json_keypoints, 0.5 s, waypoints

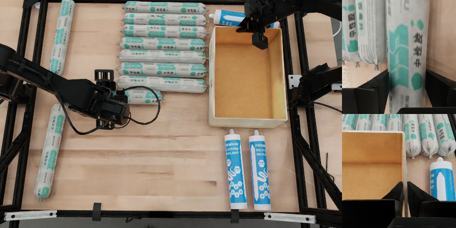R 201 -244 102, 2 63 -78, 100 -3 1, 3. L -5 157 26, 43 -19 -88, -90 1 -45, 39. Camera -295 -23 915, 25 -1 -97, 1 -100 1
{"right": {"points": [198.6, -318.8, 195.3, 189.7, -243.3, 101.7, 213.0, -243.9, 101.9]}, "left": {"points": [-56.7, 180.2, 131.9, -30.8, 157.8, 13.2, 21.7, 156.9, 39.3]}}

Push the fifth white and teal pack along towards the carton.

{"right": {"points": [198.6, -318.8, 195.3, 191.5, -243.3, 101.7, 211.4, -243.9, 101.9]}, "left": {"points": [-56.6, 180.3, 131.4, -36.5, 158.6, 9.7, 27.6, 157.4, 41.6]}}
